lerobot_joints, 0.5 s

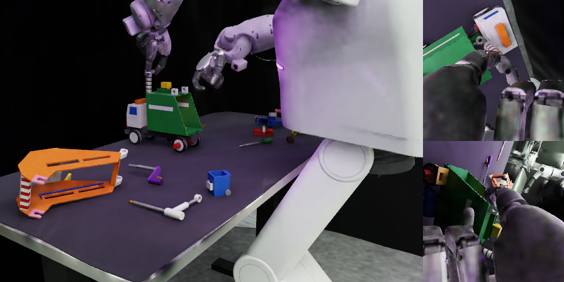R joints 85 -43 -2 70 -53 38 2, 484 -113 183, -49 68 -54, -81 -15 56, 25, tips -39 -78 199, -35 -109 197, -18 -75 99, 1 -78 91, 19 -87 80. L joints 118 -7 -48 59 -112 -9 21, 615 17 224, 47 18 -86, 38 -93 2, 16, tips -41 83 194, -40 107 194, -17 75 101, 3 76 93, 21 82 84. Camera -227 922 338, 54 -80 -26, -83 -56 0
{"right_j1.pos": 84.7, "right_j2.pos": -43.4, "right_j3.pos": -2.3, "right_j4.pos": 69.7, "right_j5.pos": -52.8, "right_j6.pos": 37.8, "right_j7.pos": 1.5, "right_grip.pos": 27, "right_thumb_x.pos": -38.8, "right_thumb_y.pos": -77.7, "right_thumb_z.pos": 198.6, "right_index_x.pos": -35.0, "right_index_y.pos": -108.8, "right_index_z.pos": 196.6, "right_middle_x.pos": -17.5, "right_middle_y.pos": -74.8, "right_middle_z.pos": 99.2, "right_ring_x.pos": 1.1, "right_ring_y.pos": -78.5, "right_ring_z.pos": 90.6, "right_little_x.pos": 19.3, "right_little_y.pos": -86.8, "right_little_z.pos": 80.0, "left_j1.pos": 118.1, "left_j2.pos": -7.0, "left_j3.pos": -48.4, "left_j4.pos": 58.9, "left_j5.pos": -111.7, "left_j6.pos": -8.6, "left_j7.pos": 21.1, "left_grip.pos": 17, "left_thumb_x.pos": -40.5, "left_thumb_y.pos": 83.4, "left_thumb_z.pos": 194.1, "left_index_x.pos": -39.6, "left_index_y.pos": 107.2, "left_index_z.pos": 194.5, "left_middle_x.pos": -16.6, "left_middle_y.pos": 74.7, "left_middle_z.pos": 100.7, "left_ring_x.pos": 2.8, "left_ring_y.pos": 75.5, "left_ring_z.pos": 92.7, "left_little_x.pos": 20.6, "left_little_y.pos": 82.5, "left_little_z.pos": 84.1}

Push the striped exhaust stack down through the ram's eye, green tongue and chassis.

{"right_j1.pos": 84.7, "right_j2.pos": -43.4, "right_j3.pos": -2.3, "right_j4.pos": 69.7, "right_j5.pos": -52.7, "right_j6.pos": 37.8, "right_j7.pos": 1.5, "right_grip.pos": 29, "right_thumb_x.pos": -38.7, "right_thumb_y.pos": -78.1, "right_thumb_z.pos": 198.5, "right_index_x.pos": -34.9, "right_index_y.pos": -108.4, "right_index_z.pos": 196.4, "right_middle_x.pos": -17.5, "right_middle_y.pos": -74.8, "right_middle_z.pos": 99.2, "right_ring_x.pos": 1.1, "right_ring_y.pos": -78.4, "right_ring_z.pos": 90.7, "right_little_x.pos": 19.3, "right_little_y.pos": -86.8, "right_little_z.pos": 80.0, "left_j1.pos": 117.3, "left_j2.pos": -6.8, "left_j3.pos": -48.6, "left_j4.pos": 58.6, "left_j5.pos": -112.0, "left_j6.pos": -9.0, "left_j7.pos": 20.4, "left_grip.pos": 0, "left_thumb_x.pos": -40.7, "left_thumb_y.pos": 83.1, "left_thumb_z.pos": 194.2, "left_index_x.pos": -39.7, "left_index_y.pos": 107.4, "left_index_z.pos": 194.6, "left_middle_x.pos": -16.6, "left_middle_y.pos": 74.7, "left_middle_z.pos": 100.7, "left_ring_x.pos": 2.8, "left_ring_y.pos": 75.5, "left_ring_z.pos": 92.7, "left_little_x.pos": 20.6, "left_little_y.pos": 82.5, "left_little_z.pos": 84.1}
